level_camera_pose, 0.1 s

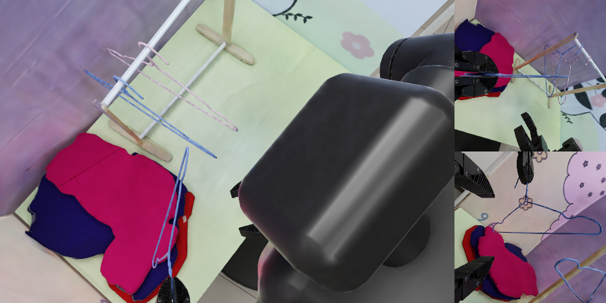R 9 782 6, -96 8 -28, -17 61 77, 105. L -106 656 -130, -19 59 78, 93 35 -4, 4. Camera 1012, 0 98 19, 100 0 0
R502695251404508472483561577105 L474664218481559578593535496004

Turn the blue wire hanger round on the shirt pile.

R502696251404508472482561577105 L473664217480559578569565469000
